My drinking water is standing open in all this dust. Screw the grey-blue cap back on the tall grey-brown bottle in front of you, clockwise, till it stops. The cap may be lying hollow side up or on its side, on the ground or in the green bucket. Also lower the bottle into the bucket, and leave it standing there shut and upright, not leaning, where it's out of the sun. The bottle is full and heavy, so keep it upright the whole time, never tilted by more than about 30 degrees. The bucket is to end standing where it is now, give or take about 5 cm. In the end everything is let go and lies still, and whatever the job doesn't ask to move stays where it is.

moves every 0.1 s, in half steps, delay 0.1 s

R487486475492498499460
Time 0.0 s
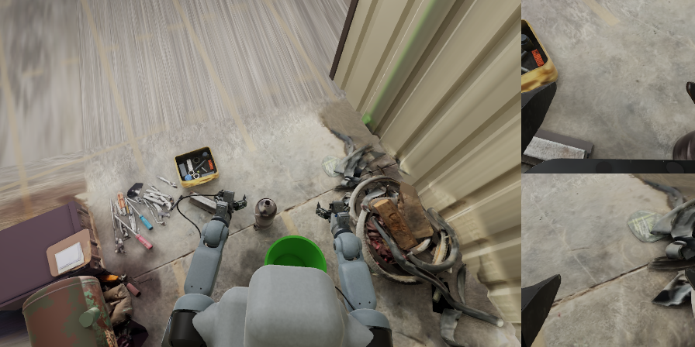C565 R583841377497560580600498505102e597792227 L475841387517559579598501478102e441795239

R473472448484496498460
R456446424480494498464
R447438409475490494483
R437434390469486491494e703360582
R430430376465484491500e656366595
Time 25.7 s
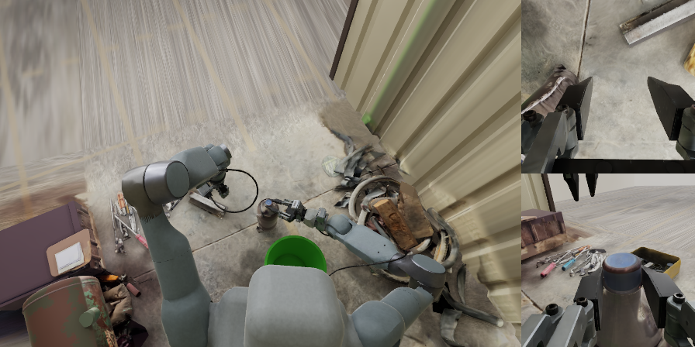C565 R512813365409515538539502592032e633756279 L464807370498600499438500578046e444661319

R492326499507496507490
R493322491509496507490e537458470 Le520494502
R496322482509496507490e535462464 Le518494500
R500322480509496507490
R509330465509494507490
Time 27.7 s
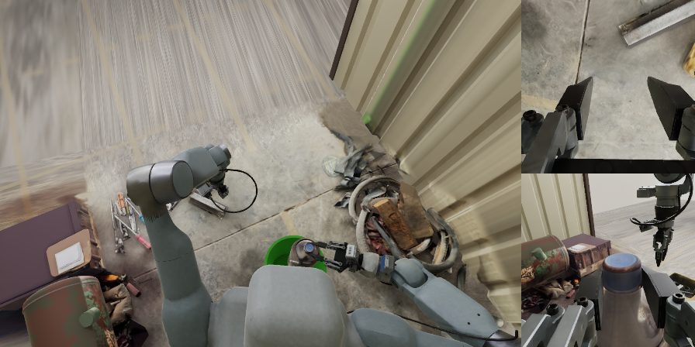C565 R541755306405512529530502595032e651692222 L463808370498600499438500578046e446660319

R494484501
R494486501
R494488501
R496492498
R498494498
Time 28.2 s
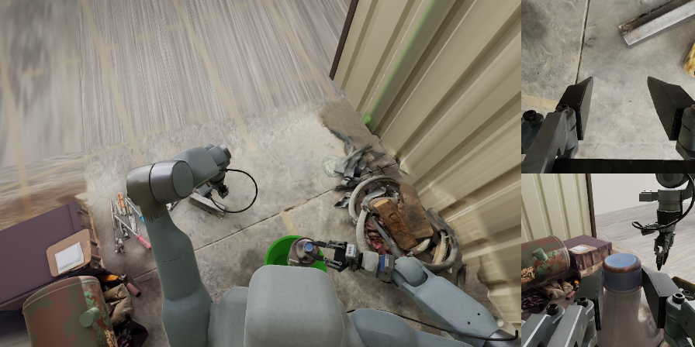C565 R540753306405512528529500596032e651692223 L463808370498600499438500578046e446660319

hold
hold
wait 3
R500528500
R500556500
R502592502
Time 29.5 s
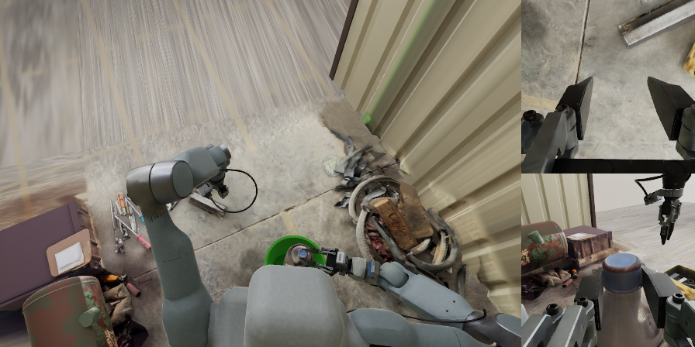C565 R539783306405510528528499596032e655712237 L463808370498600499438500578046e446660319

R504630498
R504622496
R504600496
R502584496e484566502
R502556496e487548491
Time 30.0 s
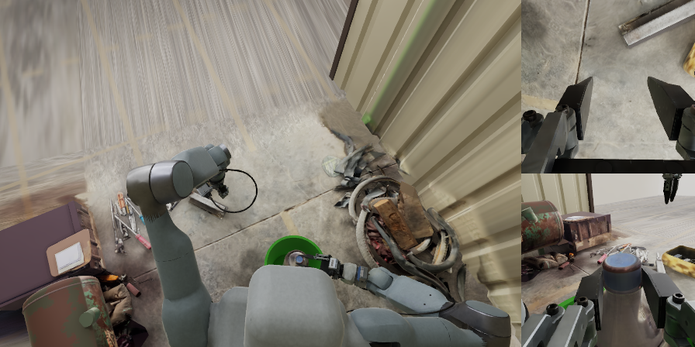C565 R539811306405511528528500596032e653732245 L463808370498600499438500578046e446660319

R502534498
R500518498
R498514498
R498510496
R497508494
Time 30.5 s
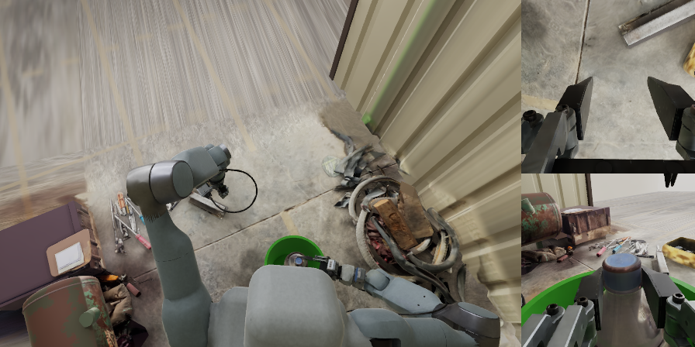C565 R540818306405512529529500596032e651739244 L463808370498600499438500578046e446660319

R498506496
R496506496
R496502496e495512488
R497500494e497510488
R498500496
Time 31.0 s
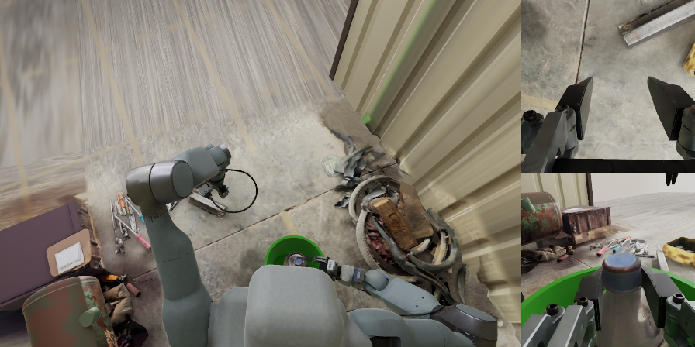C565 R540819306405511528529500596032e650741243 L463808370498600499438500578046e446660319

R498502496
R498502496
R497502494
R498502496
hold
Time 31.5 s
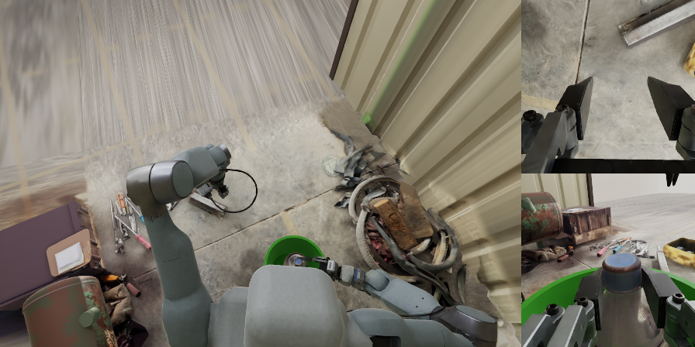C565 R540820305405511528528500596032e650741242 L463808370498600499438500578046e446660319

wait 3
R500500500500500500531
R500500500500500500532
R510502495498500500527
R529518485496500496510
R546518481e497500450
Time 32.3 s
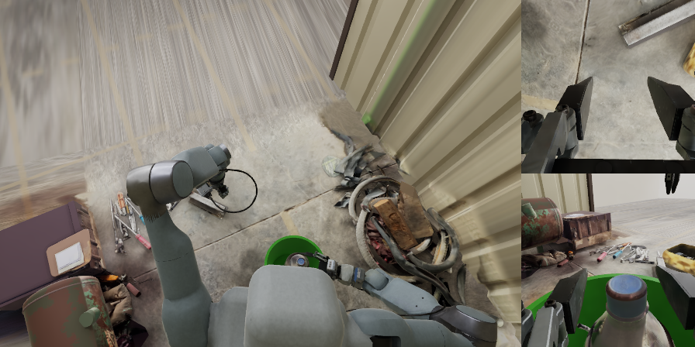C565 R539817305404509528528499596061e650741241 L463808370498600499438500578046e446660319

R559514482
R565498484
R566482481
R559472482
R548472481
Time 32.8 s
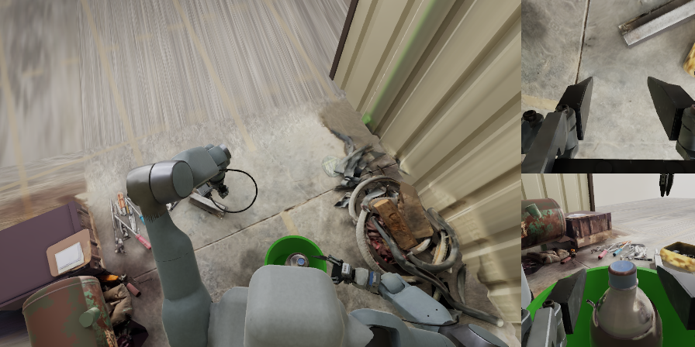C565 R553813302404509528528499596062e650738229 L463808370498600499438500578046e446660319

R537478484
R531486487
R517498490
R509508493
R503510494
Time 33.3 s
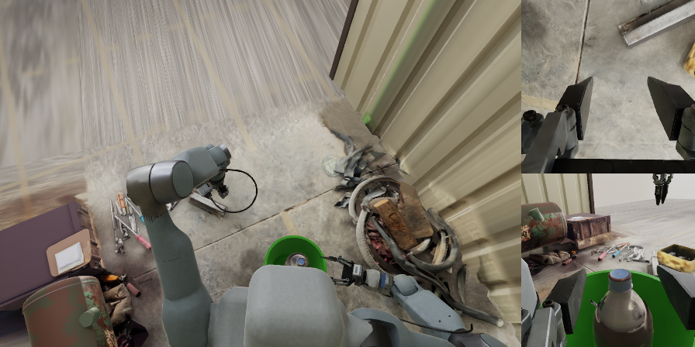C565 R559807300405509528528499596062e651732224 L463808370498600499438500578046e446660319

R503512494
R505512493
R505512493
R504510496
R502506498
R502504498
hold
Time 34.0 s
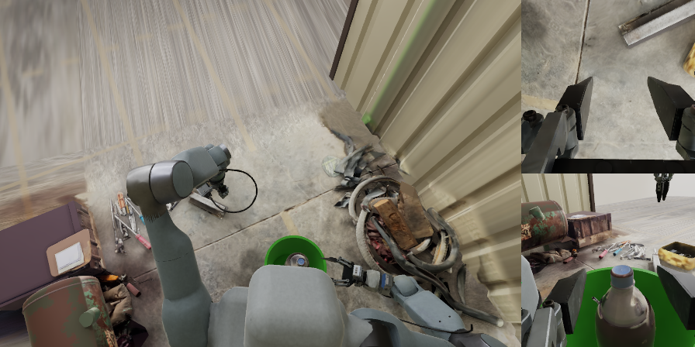C565 R559808299405510528528500596062e651732223 L463808370498600499438500578046e446660319

hold
hold
hold
hold
hold
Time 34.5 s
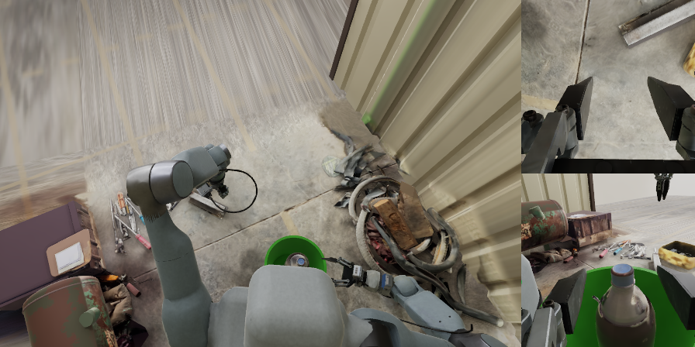C565 R560808299405511528528500596062e651732224 L463808370498600499438500578046e446660319

hold
hold
hold
hold
hold
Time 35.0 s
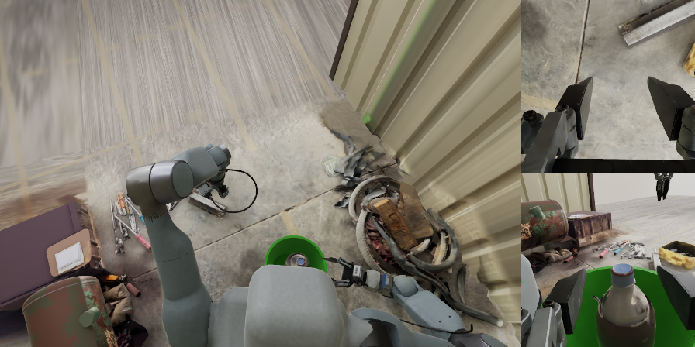C565 R560808299405511528528500596062e651732224 L463808370498600499438500578046e446660319

done
